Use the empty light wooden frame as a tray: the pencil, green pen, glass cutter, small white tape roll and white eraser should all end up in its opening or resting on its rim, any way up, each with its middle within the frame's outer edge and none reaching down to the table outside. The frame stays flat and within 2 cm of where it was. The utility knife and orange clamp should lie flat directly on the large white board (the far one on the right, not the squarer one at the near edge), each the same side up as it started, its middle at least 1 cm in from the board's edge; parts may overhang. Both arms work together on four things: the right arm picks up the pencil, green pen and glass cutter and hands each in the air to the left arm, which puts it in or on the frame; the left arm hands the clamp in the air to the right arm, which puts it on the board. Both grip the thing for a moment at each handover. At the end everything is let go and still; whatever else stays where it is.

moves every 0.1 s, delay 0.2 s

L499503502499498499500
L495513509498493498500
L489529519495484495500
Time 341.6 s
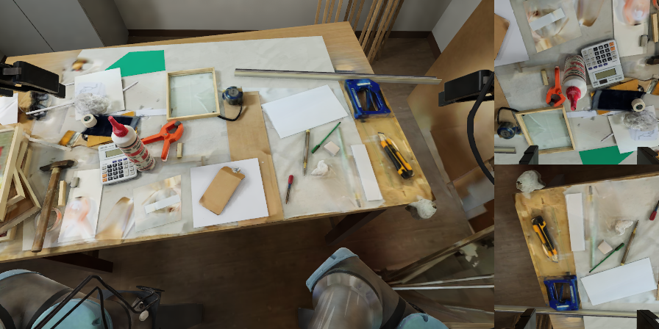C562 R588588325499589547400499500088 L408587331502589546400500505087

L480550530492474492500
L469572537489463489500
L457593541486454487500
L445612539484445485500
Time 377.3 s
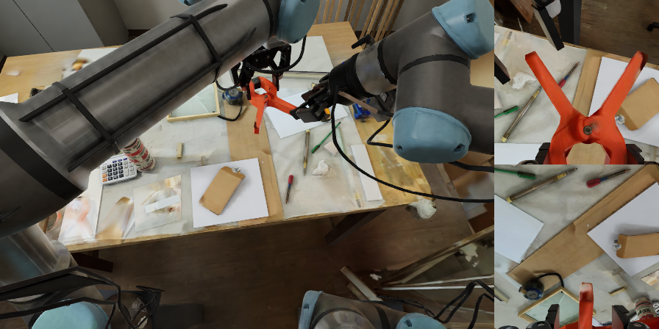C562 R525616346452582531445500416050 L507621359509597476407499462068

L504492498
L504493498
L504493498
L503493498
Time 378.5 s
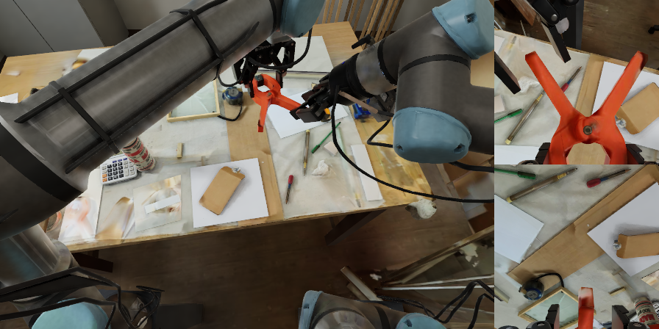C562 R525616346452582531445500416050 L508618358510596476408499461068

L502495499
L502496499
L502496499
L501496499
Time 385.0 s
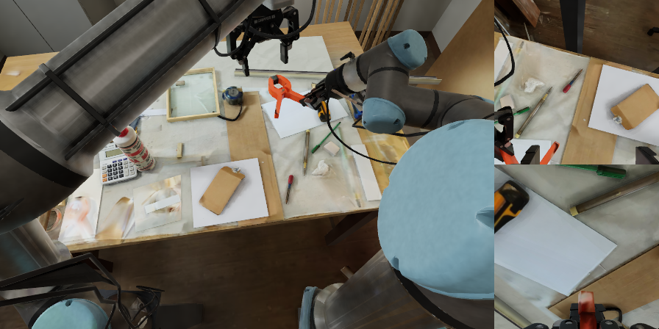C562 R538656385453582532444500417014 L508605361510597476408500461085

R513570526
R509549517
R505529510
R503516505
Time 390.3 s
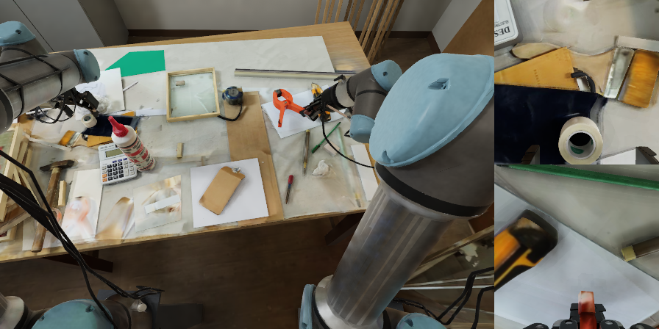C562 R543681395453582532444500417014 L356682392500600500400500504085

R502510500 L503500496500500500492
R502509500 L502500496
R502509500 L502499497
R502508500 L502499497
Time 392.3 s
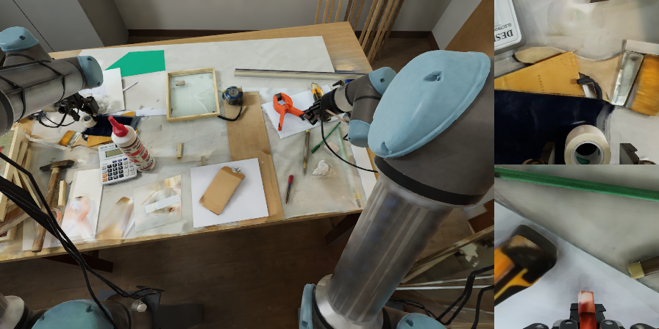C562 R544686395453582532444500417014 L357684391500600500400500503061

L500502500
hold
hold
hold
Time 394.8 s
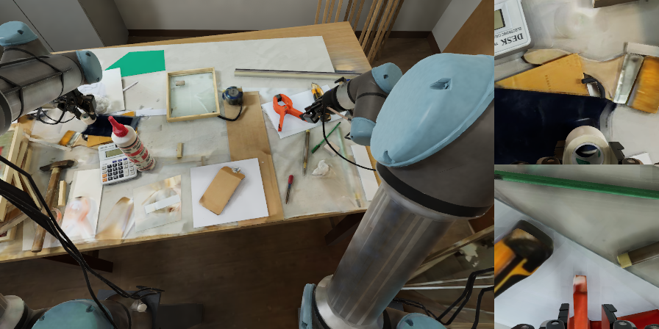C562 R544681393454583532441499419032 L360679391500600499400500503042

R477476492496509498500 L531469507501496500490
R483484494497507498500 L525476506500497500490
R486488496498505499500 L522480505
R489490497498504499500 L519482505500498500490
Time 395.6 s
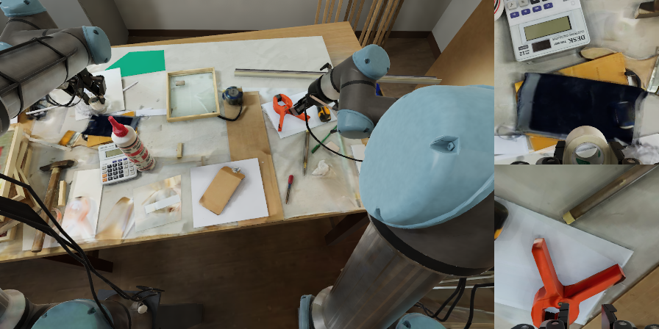C562 R533669389461587532430495429032 L374665394500600499400500497042

R496495499 L511489503500498500490
R497496500 L510490502
R499498500 L509491502
L508491502
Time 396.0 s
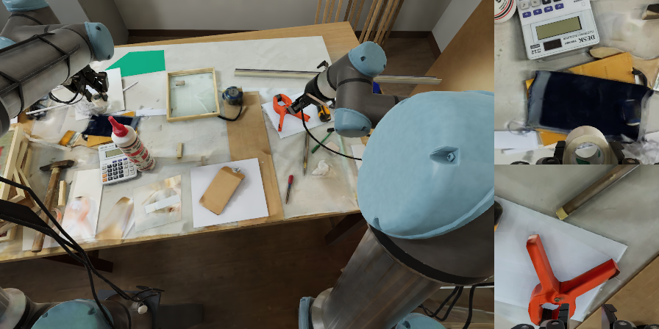C562 R532668389463587532429495430032 L377663395500600500400500495042

L507492502
L506492502
L506493502
L505494502501499500490
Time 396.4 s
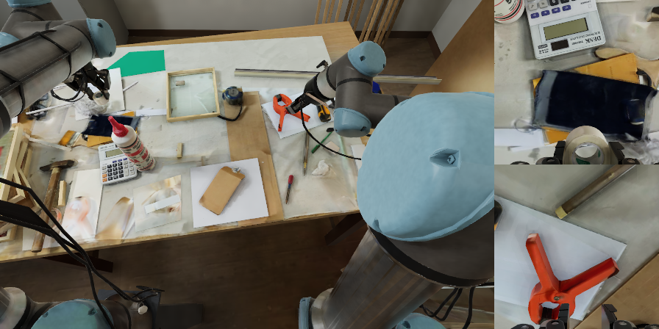C562 R532668389463587532428495430032 L379661395500600499400500494042

L505494501
L504494501
L504495501
L504495501
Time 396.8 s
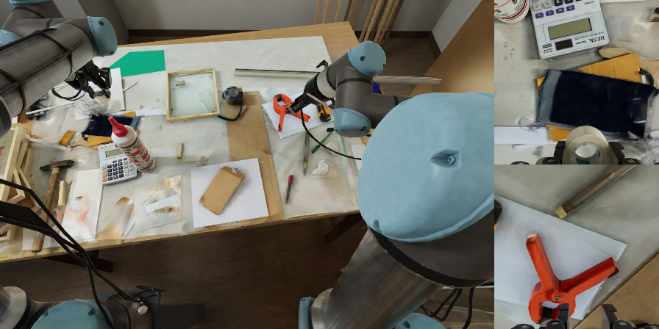C562 R532668389463587532428495430032 L380660396500600499400500494042

L504496501
L504495501
L503495501
L503495501
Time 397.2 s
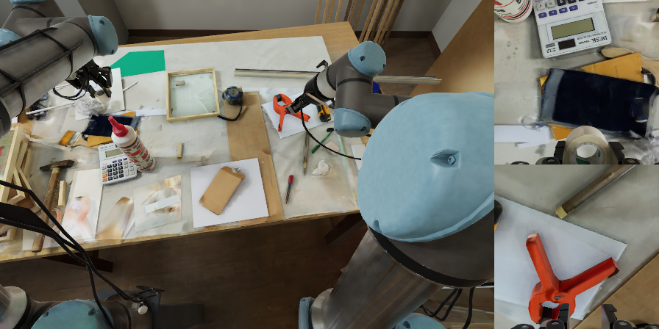C562 R532668389463587532428495430032 L381659396500600500400500494042

L503495501500499500490
L503495501
L503495501
L503495501
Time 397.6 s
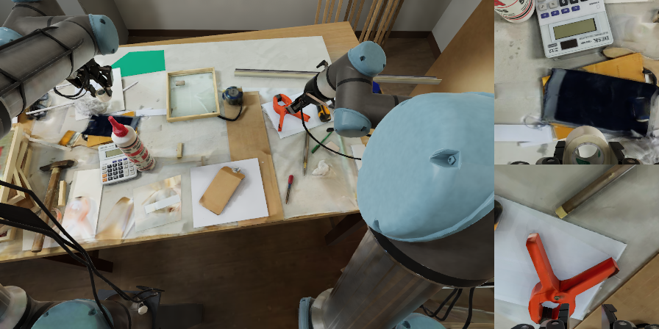C562 R532668389463587532428495430032 L382659396500600500400500493042

L503496501
L502496500
L501497500
L501497500
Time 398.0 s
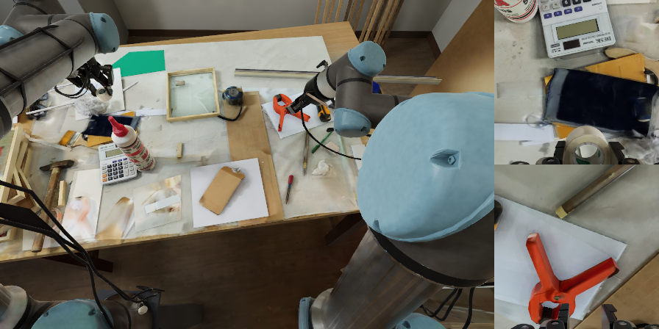C562 R532668389463587532428495430032 L383658396500600499400500493042

L500498500
hold
hold
hold
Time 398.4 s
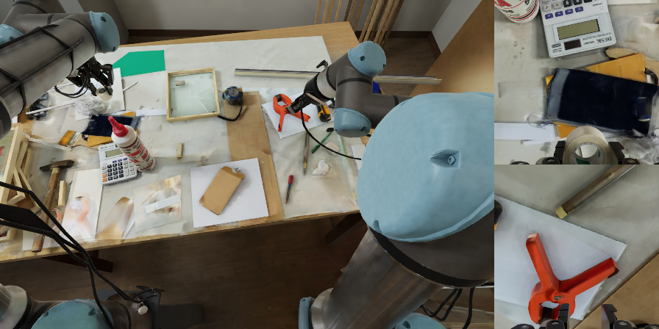C562 R532668389463587532428495430032 L383657396500600500400500493042

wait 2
L514507506
L551524520500498500490
L600546534500496500490
L593545531500496500490
L625559533500495500490
L596545523500496500490
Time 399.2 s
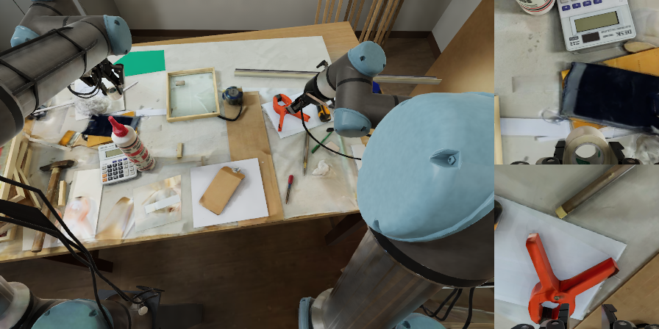C562 R532668389463587532428495430032 L393661400500600500400500491042

L611551519500495500490
L598546513500496500490
L575535508500497500490
L550524504
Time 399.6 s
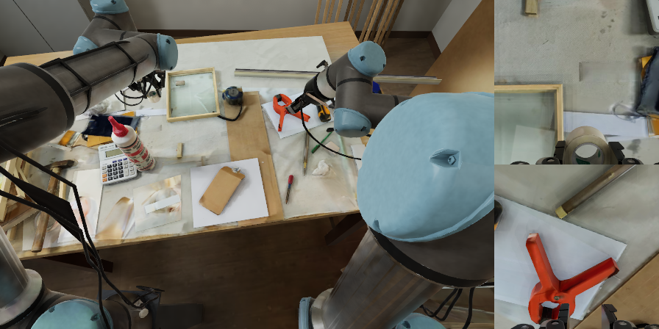C562 R532668389463587532428495430032 L419673406500600500401500488042

L527514502
L513508501
L506505500
L503503500
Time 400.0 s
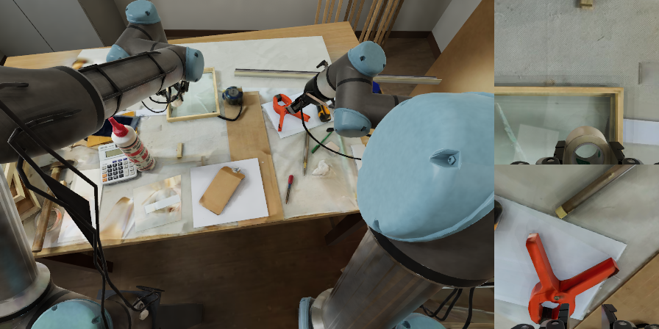C562 R532668389463587532428495430032 L434680408500600500401500486042

hold
hold
L498500500
L498499500
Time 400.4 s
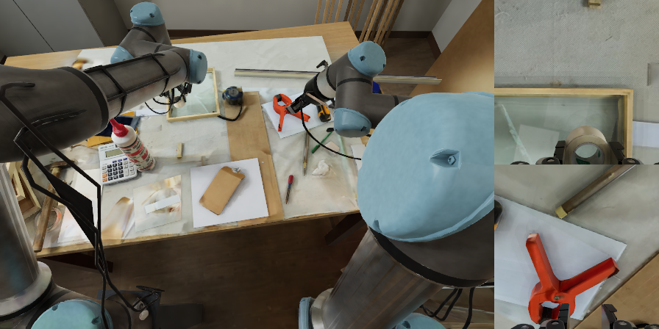C562 R532668389463587532428495430032 L435681408500600500401500485042

L498499500
L498499500
L498499500
hold
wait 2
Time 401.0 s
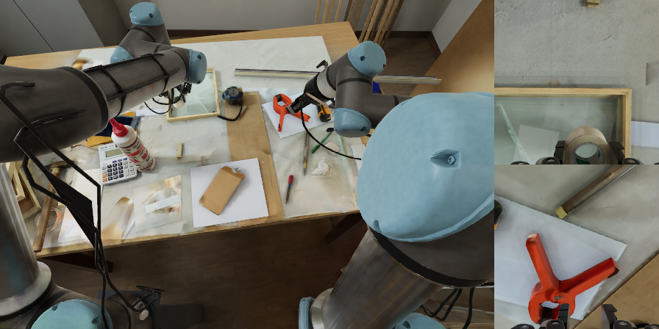C562 R532668389463587532428495430032 L435681408500600500401500485042

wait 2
R500501500498501500500
R502504497496505500500
R505509494491511499500
R508515490487517498500
R512520485482524497500
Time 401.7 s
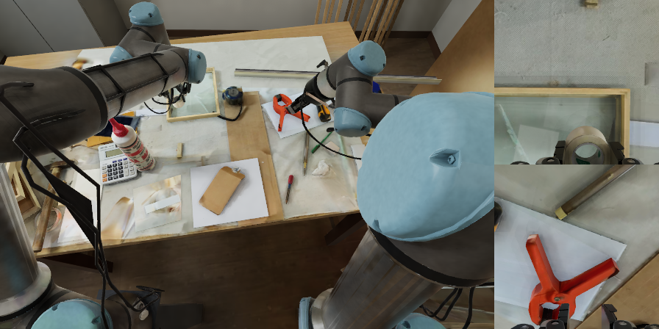C562 R532668389463588531427494431032 L435681408500600500401500485042

R515525481479529496500
R518527477477534494500
R520527474476538492500
R522526472476540490500
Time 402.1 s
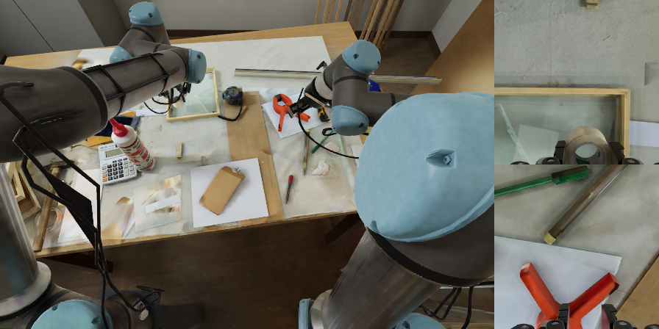C562 R535672386470592525416487447032 L435681408500600500401500485042

R523524471478541489500
R523521471480539487500
R522518473483537487500
R520514476486532487500
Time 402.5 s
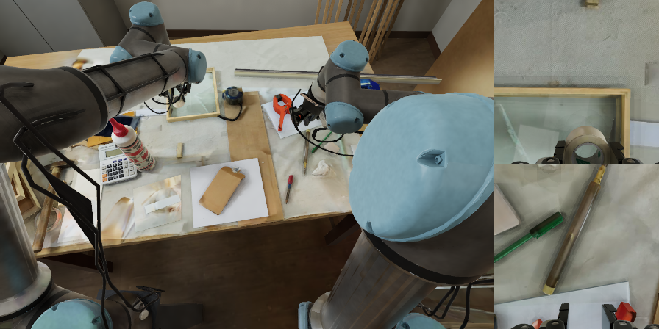C562 R540679379483598513403486480032 L435681408500600500401500485042

R517511480489527489500
R513507485492520492500
R508504490495513495500
R504502494497507497500
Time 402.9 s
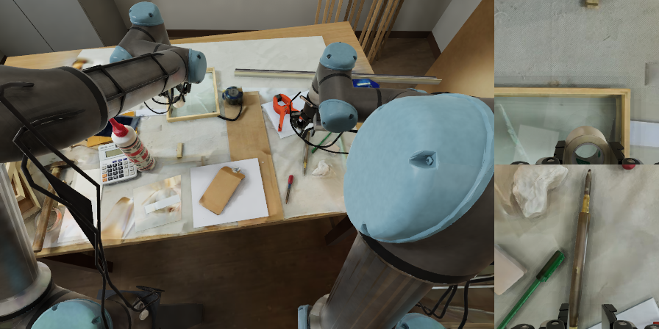C562 R545683373496600503400496509032 L435681408500600500401500485042

R502501497498503498500
hold
hold
hold
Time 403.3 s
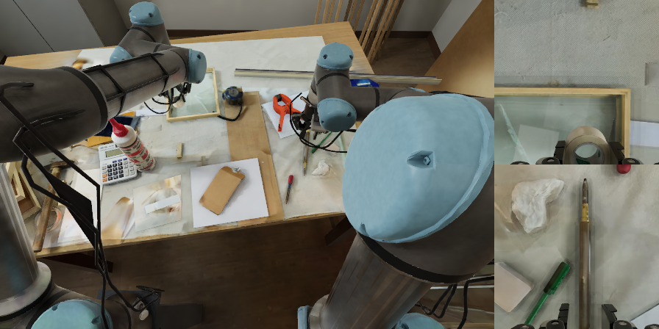C562 R546683371500600500402500517032 L435681408500600500401500485042

hold
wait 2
R500503500 L500502500
R500505500 L500504500
R500507501 L500506500
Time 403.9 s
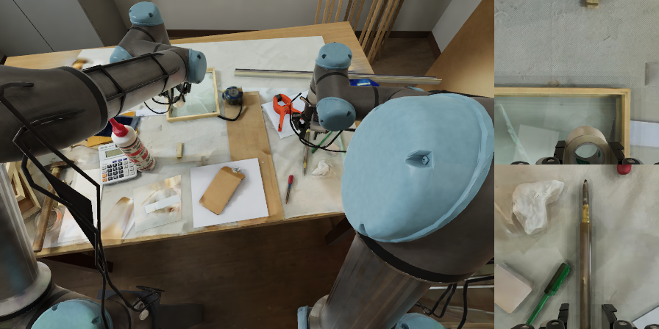C562 R546683371500600499401501517032 L435681408500600500401500485042

R500508500 L500507499
R500508500 L500508499
R500507500 L500508499
R500507499 L500507499
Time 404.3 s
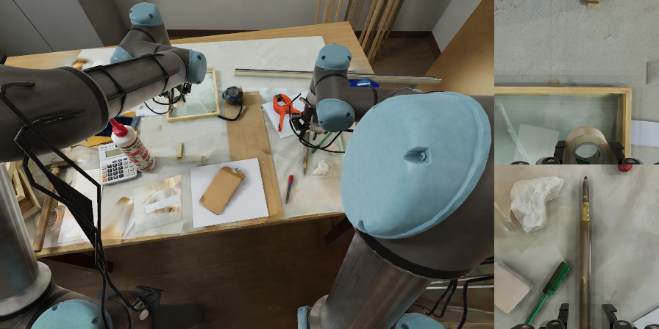C562 R546685371500600499401500517032 L435681408500600500401500485042

R500506499 L500507499
R500506499 L500506499
R500506499 L500506499
R500505500 L500506499
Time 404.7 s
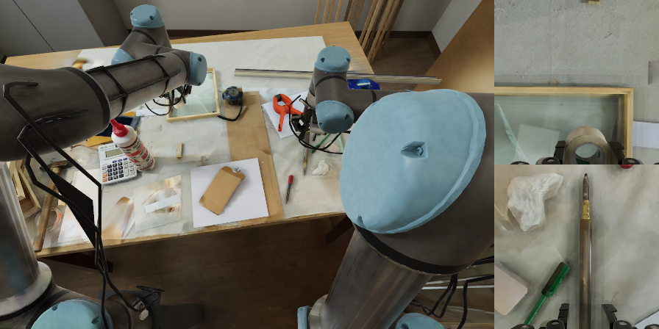C562 R546686371500600500401500517032 L435683408500600500401500485042

R500505500 L500506499
R500505500 L500505499
R500505499 L500505499
R500505499 L500505499
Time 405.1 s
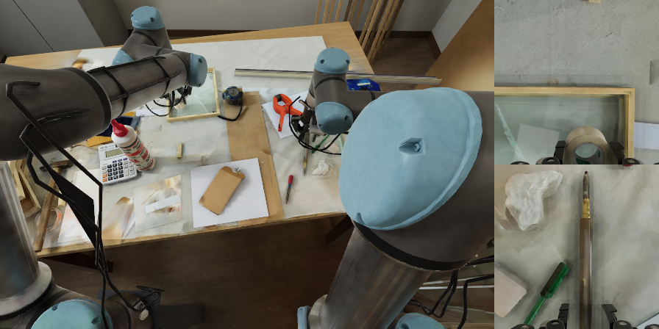C562 R546687371500600499401500517032 L435684408500600500401500485042

R500505499 L500505499
R500505499 L500506499
R500505499 L500506499
R500504499 L500505499
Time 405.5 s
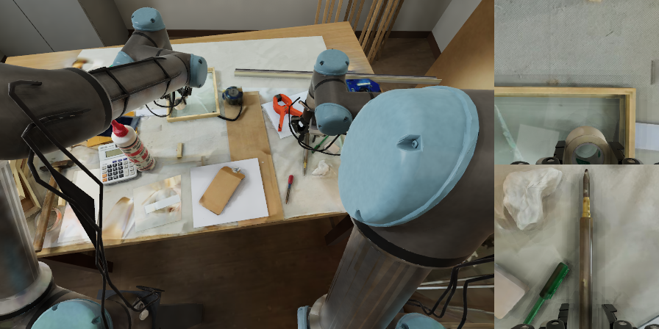C562 R546688372500600500401500517032 L435684408500600500401500485042

R500503499 L500504499
R500502499 L500503499
L500502499
L500502499
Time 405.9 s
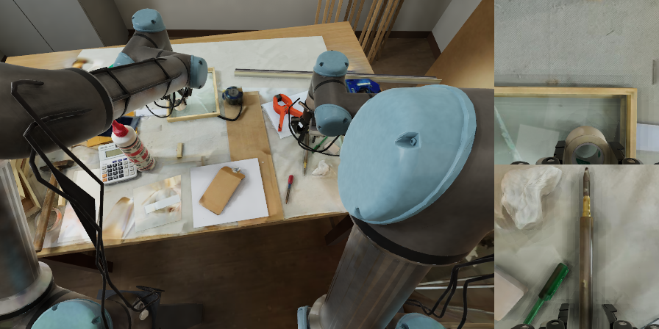C562 R546689371500600500401500517032 L435685408500600500401500485042

hold
hold
hold
hold
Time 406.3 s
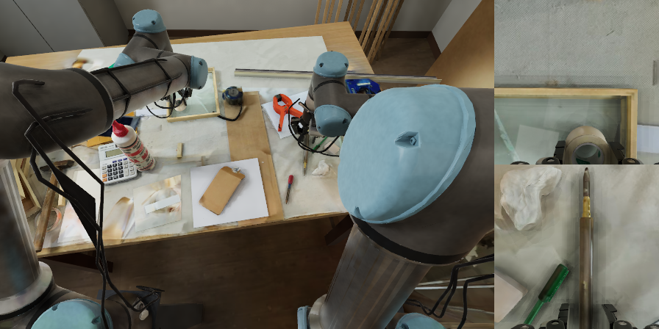C562 R546689371500600499401500517032 L435686408500600500401500485042

R500500501500500500468 L500500499500500500514
R500500501500500500468 L500500499500500500513
R500500501500500500468 L500500499500500500513
L500500499500500500513
R500499501501500500480 L500499500500500500509
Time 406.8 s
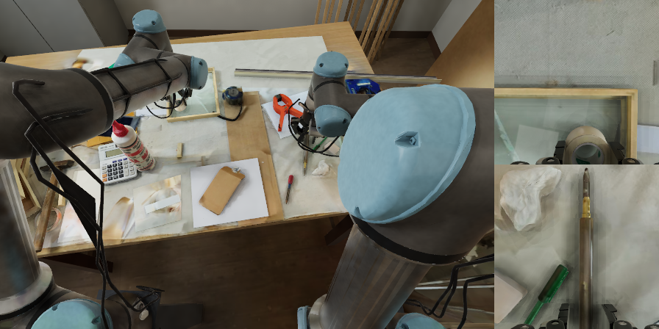C562 R546690371500600499401500517026 L435686408500600500401500485044

R500499500501500500488
R500499500501500500488
R500500500500500500488
hold
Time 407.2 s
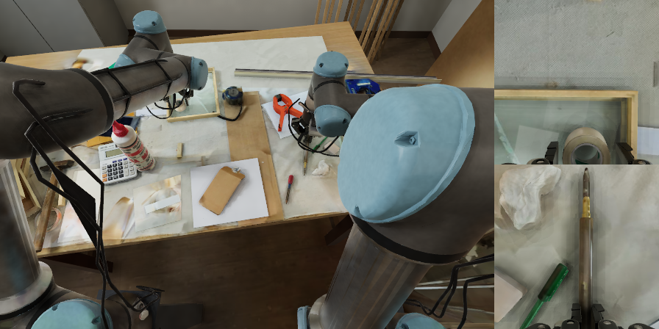C562 R546690371500600500401500517012 L435686408500600500401500486055

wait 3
R496482502500500503490 L503483499500500499500
R492465503500499505490 L506467498500500498500
R478453510501498513490 L521454491501501493500
R465447515501496520490 L536446484501502488500
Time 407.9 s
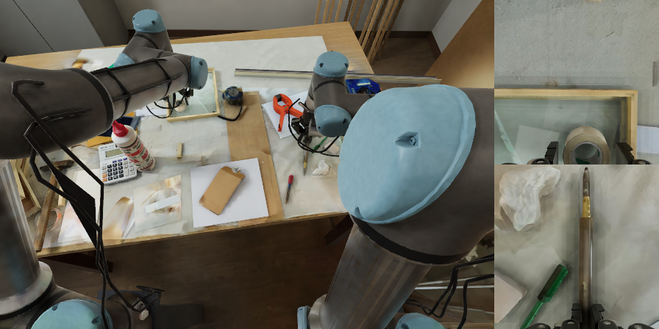C562 R546689371500600499401500517012 L435685408500600500401500486055

R453446520502495526490 L550443478502502484500
R445447523502494530490 L558443473502503481500
R441447525502494532490 L563443470502503480500
R440447526502494533490 L566443469502503479500
